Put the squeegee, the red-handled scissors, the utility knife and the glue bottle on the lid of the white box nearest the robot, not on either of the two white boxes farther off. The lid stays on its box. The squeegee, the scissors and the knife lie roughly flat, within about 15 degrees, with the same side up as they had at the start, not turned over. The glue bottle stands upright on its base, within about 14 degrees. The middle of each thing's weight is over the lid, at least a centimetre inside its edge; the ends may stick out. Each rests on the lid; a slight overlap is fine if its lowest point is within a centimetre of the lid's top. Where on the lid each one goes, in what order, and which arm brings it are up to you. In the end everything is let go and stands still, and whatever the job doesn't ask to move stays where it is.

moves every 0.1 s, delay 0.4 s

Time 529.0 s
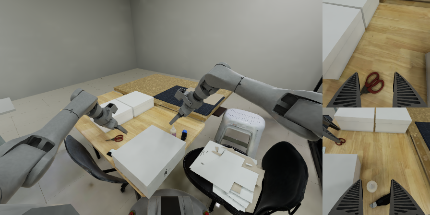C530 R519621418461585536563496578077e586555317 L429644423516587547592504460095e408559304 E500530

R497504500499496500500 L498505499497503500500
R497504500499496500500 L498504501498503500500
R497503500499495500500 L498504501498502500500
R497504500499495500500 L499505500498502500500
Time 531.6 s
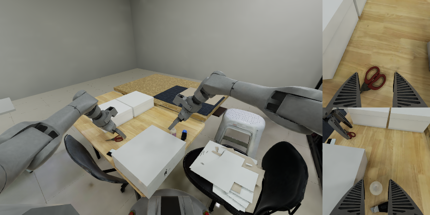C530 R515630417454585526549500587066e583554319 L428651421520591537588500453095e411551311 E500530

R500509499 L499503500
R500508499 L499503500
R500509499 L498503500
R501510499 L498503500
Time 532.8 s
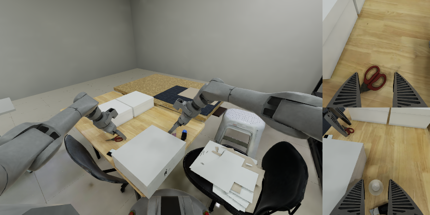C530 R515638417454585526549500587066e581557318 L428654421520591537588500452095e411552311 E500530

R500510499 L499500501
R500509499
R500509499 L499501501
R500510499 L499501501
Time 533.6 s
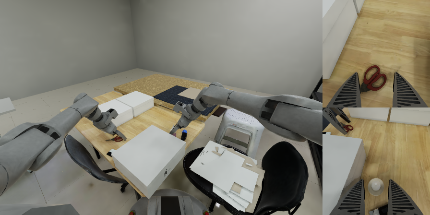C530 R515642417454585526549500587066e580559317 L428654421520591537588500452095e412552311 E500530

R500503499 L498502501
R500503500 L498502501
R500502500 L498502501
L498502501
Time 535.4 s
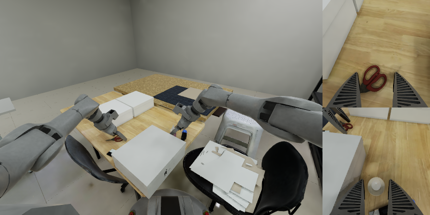C530 R515644417454585526550500587066e579559317 L428656421520591537588500453095e412553311 E500530

R500500500500500500492 L500499500500500499492
R500500500500500500492 L499500499500500499492
R500500500500500500492 L499500500500500500492
R500500500500500500492 L501500500500500500492
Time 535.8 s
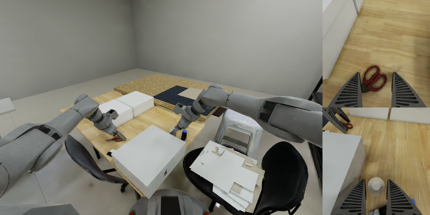C530 R515644417454585526550500587056e579559317 L428656421519591537588500452085e412553311 E500530

R500500500500500500495 L501499500500500500492
R500500500500500500492 L500500500500500500492
R500500500500500500495 L500500500500500500492
R500500500500500500495 L500501500500500500492
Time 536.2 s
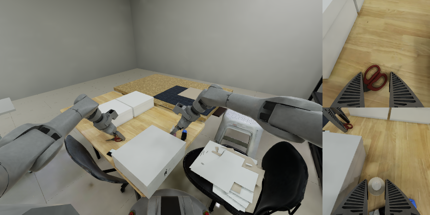C530 R515644417454585526550500587047e579559317 L427656421520591537588500453071e412553311 E500530

R500500500500500500506 L500501500500500500492
L500500500500500500495
L500500500500500500495
R500495500 L500495500500500500506
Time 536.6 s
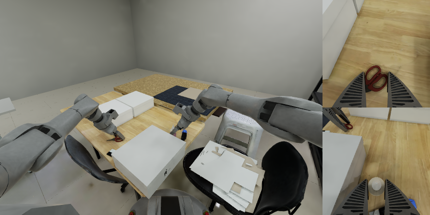C530 R515644417454585526549500587046e579559317 L428655421520591537588500452061e412553311 E500530

R500489500 L500489500
R501481501 L499483500
R500475502 L499478500
R500483501 L499485500
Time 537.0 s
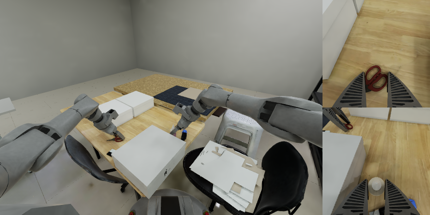C530 R515644417454585526549500587046e579559317 L428655421520591537588500452061e412553311 E500530

R499493501 L498494500
R499498500
R499498500
R499498500
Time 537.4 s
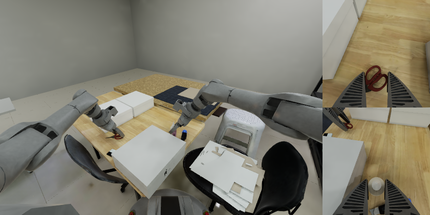C530 R516638417455585526549500587046e581557318 L428649421520591537588500452061e410551310 E500530

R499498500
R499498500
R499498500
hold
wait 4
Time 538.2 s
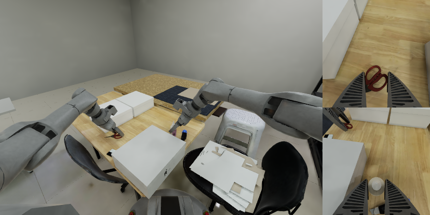C530 R515637417454585526549500587046e582557318 L428648421520591537588500453061e409550310 E500530

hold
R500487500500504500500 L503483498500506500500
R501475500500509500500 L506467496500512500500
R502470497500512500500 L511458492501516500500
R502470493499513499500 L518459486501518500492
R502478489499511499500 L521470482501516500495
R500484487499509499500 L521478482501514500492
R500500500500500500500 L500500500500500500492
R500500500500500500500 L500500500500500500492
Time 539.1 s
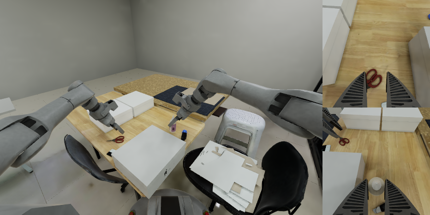C530 R515625418457584533561500579046e584556318 L433637416527591532578499437053e406545309 E500530

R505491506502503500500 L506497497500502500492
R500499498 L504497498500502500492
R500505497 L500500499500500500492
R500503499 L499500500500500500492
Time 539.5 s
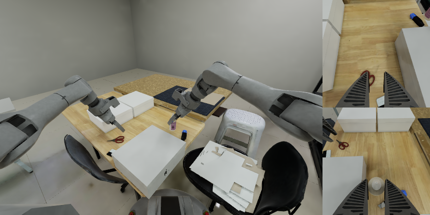C530 R515619416460585535567501574046e583557318 L437631412530591529570499429039e402543307 E500530

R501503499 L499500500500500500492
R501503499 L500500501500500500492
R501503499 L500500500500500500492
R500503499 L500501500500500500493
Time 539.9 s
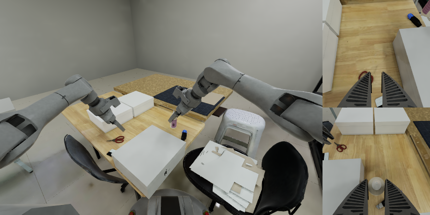C530 R516617416461584537569500573046e583556317 L439630411531591528569499427026e402543307 E500530

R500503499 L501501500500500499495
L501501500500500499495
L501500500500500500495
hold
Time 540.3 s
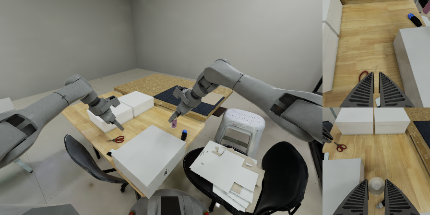C530 R516617416461584537569500573046e583557317 L438630411530591528569499428012e402542307 E500530

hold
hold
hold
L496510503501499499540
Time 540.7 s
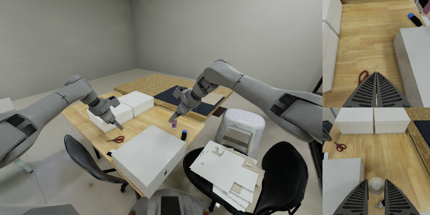C530 R516618416461584537569500573046e583557317 L438630411530591528569499428000e402543307 E500530

L490520506502498498540
L487528507503498497540
L490528506503498497540
L492524504502498497536
L497514502501499498519e500500500
L497510502501499498515e499498500
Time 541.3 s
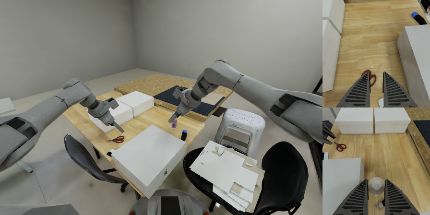C530 R516618416461584537569500573046e583557317 L435634413531590531570500429041e402545306 E500530

L492508505502498499511
L493509505501498499506
L497509503
L499506503501499498500
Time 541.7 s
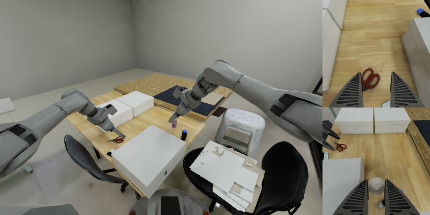C530 R516618416461584537569500573046e583557317 L433643415533589533572500430082e402548305 E500530

L499505503
L498505503
L499505503502499499500
L499505503
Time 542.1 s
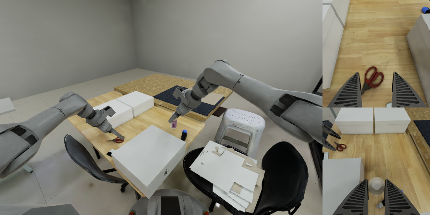C530 R516618416461584537569500573046e583557317 L430646416533588535573500432090e403548306 E500530

L500504501
hold
hold
hold
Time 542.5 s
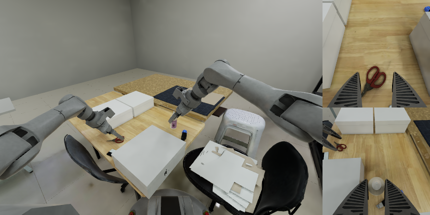C530 R516618416461584537569500573046e583557317 L429648417533587536574500433089e403549306 E500530

hold
hold
hold
hold
hold
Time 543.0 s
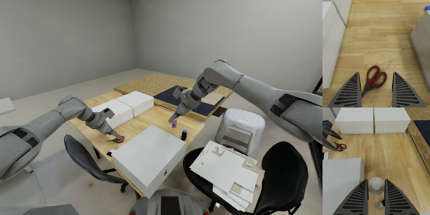C530 R516618416461584537569500573046e583557317 L428649417533587536574500433090e403549305 E500530

L501502501
L502504502500501499500
L502505502
L502503501
L502504500
L501505500
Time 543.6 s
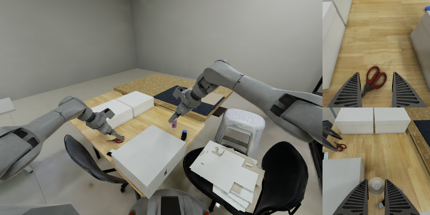C530 R516618416461584537569500573046e583557317 L429650417533587537574500433090e403550306 E500530

L501506500
L499506500
L498506500
L498506500
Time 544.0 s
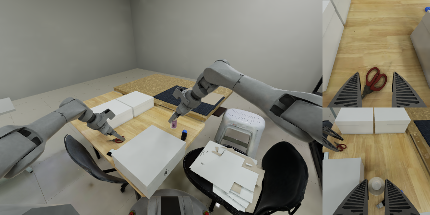C530 R516618416461584537569500573046e583557317 L430651418535586537574499432090e405550307 E500530

L498505500
L498504500
L498503500
L498503500
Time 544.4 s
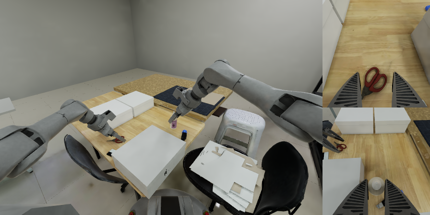C530 R516618416461584537569500573046e583557317 L430654418535586536574499432090e406550307 E500530

L498503500
L497502500
L497502500
L498502500
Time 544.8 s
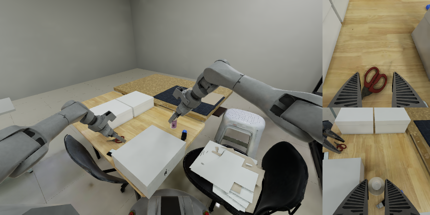C530 R516618416461584537569500573046e583557317 L430655418535586536574499432090e406551308 E500530

L498502500
L497502500
L497502500
L498503499
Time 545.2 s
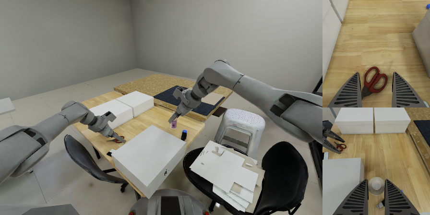C530 R516618416461584537569500573046e583557317 L430655418535586536574499432090e407551308 E500530

L500500500500500500500
hold
hold
hold
